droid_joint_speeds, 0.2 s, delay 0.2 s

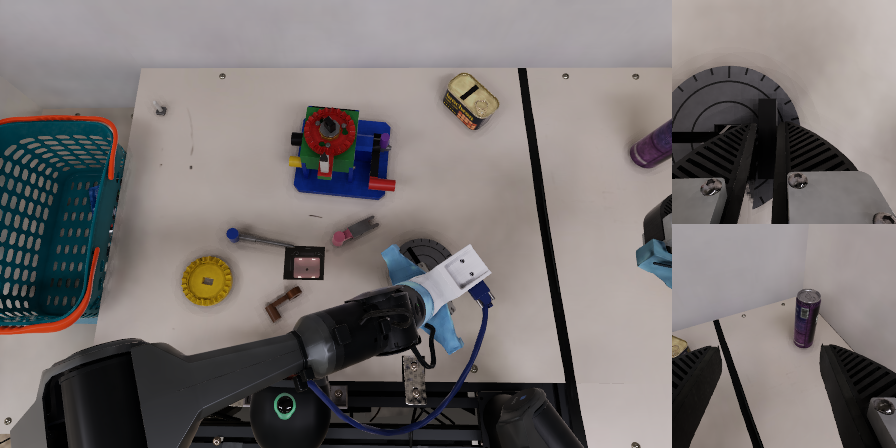R joints -57 38 -39 47 41 -51, 235 -420 288, 84 -39 -38, -42 -91 1, 68. L joints -71 115 -80 11 31 -20, 195 -178 50, 26 -43 -86, -85 -52 0, 12. Camera 109 -27 685, 29 1 -96, 1 -100 -1

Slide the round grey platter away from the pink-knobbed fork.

[0.00, 0.00, 0.00, 0.00, 0.00, 0.00, 0.26, 0.05, 0.14, -0.45, -0.13, 0.31, 0.20, 1.00]
